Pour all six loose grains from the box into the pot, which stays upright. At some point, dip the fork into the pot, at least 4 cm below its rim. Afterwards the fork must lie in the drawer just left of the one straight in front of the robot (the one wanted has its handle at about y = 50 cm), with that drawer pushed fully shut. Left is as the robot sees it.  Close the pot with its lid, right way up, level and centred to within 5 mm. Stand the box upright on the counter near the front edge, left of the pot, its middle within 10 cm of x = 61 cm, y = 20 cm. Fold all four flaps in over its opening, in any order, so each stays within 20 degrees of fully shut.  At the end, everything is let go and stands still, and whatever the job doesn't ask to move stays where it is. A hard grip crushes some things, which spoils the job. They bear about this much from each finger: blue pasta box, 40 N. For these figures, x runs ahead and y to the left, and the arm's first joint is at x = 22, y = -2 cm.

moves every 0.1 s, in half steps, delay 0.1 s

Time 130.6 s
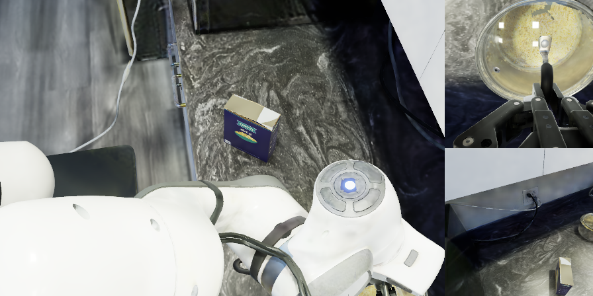C558 R564697312534594501490502599014e448577281

R507504510505502494490
R505506509505502496490
R502506508
R500504506
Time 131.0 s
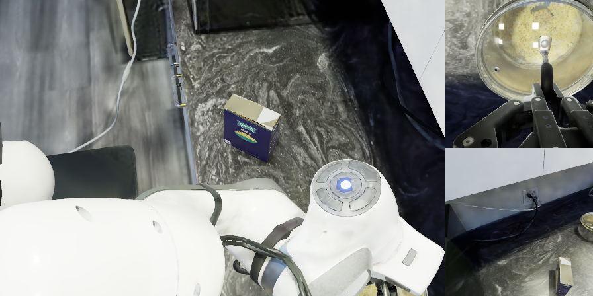C558 R565697313536593502491502600014e448578280

R501502504
hold
hold
hold
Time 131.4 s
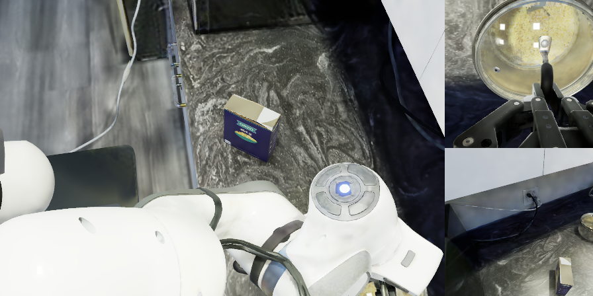C558 R565698314536593503491500600013e449579279

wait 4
R498504499
R498508499
R498512499
R498516499
R499518502
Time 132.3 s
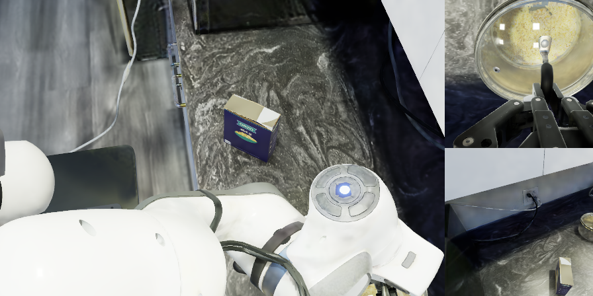C558 R565698313537593503490501600013e449579279

R499518504
R502518506
R501518504
R503514503
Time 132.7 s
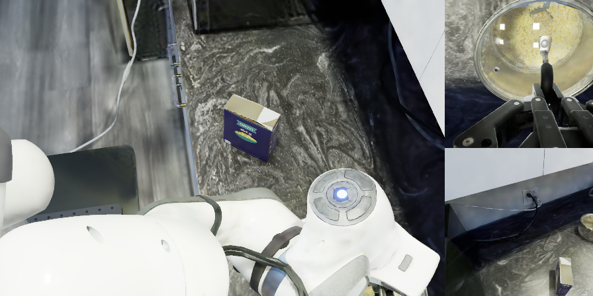C558 R565700313537593503490501600013e450580279

R502510501
R502506501
R502504501
R502504501
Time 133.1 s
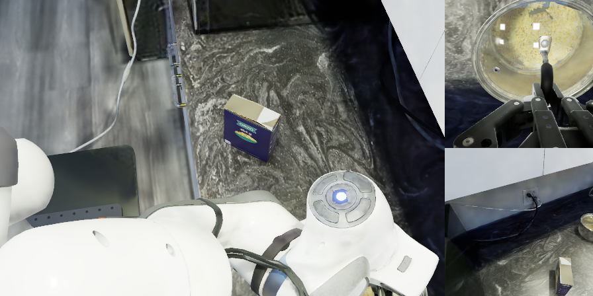C558 R565701313537593503490500600013e450580279

R502504501
R501504502
hold
hold
hold
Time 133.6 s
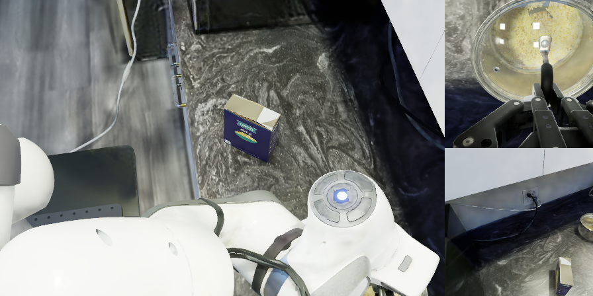C558 R565701313537593503491500600013e451580279

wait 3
R498502501500498500535
R498502501500498500535
R498502501500500500534
R498502499498500501525
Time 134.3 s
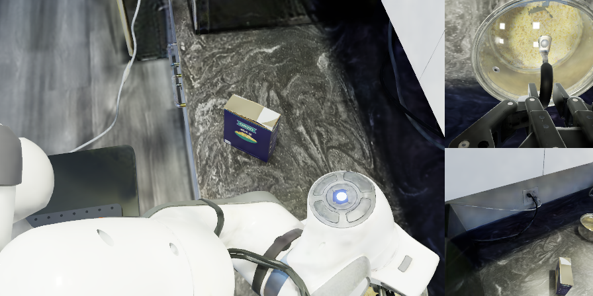C558 R565701313537593503490500600028e451580279

R498502499498500501516
R498500499500500500507
hold
hold
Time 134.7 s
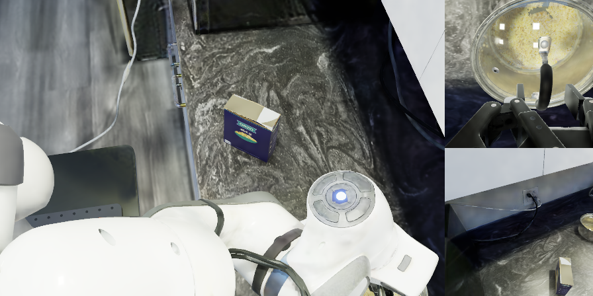C558 R565702314537593503490500600049e451580279

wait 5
R491484498
R485470498
R466460500500500500511
R444458500499498502511
R420480499495498504527
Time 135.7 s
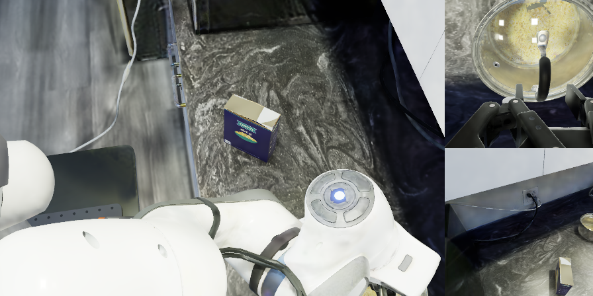C558 R565698314538592505492499600055e448579278

R406502499495496504518e447442560
R410516500493496504527
R420520497493498504518
R446512495492498502509
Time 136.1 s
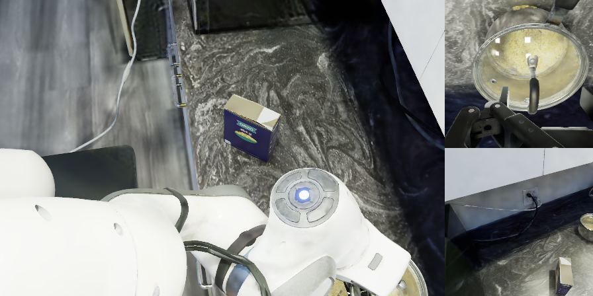C558 R555698314538592506491498600083e442574281

R467504495492500502500
R482498495494500502500
R491496497
R491496498
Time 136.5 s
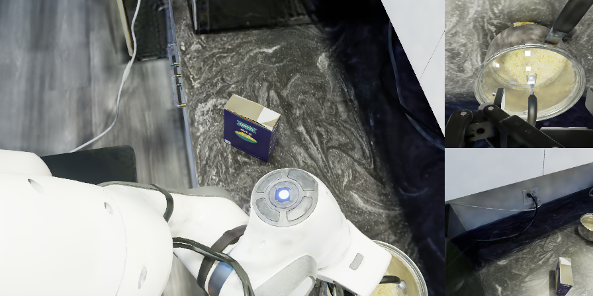C558 R550699314537593504490499600088e440572285

R491496498
R493496498
R495496497
hold
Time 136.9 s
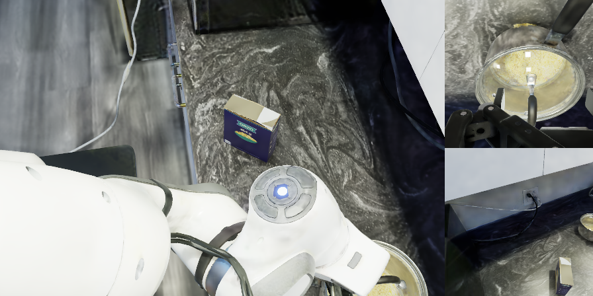C558 R550699314537593504491500600088e440571286

hold
hold
hold
hold
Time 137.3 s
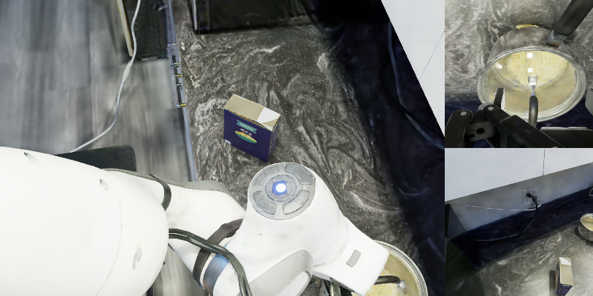C558 R549698313537593502491501600088e439570288

hold
R501502504
R501502504
R501502504
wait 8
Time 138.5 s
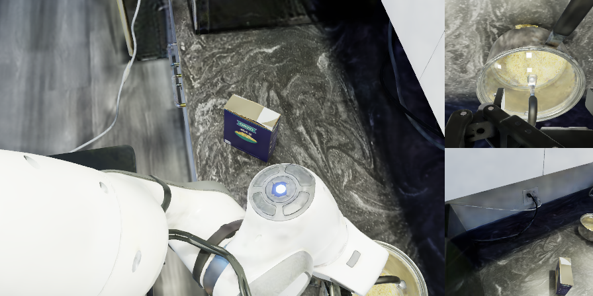C558 R549698314537593503490501600088e439570288

hold
hold
hold
hold
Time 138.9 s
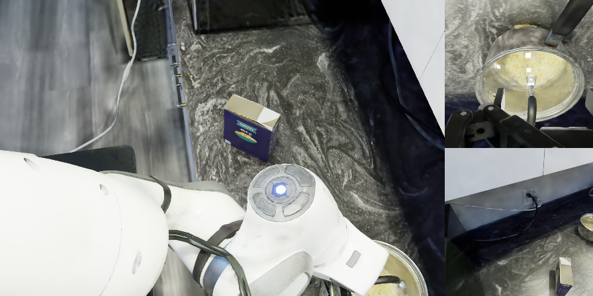C558 R549698314537593503490500600088e439570287

done
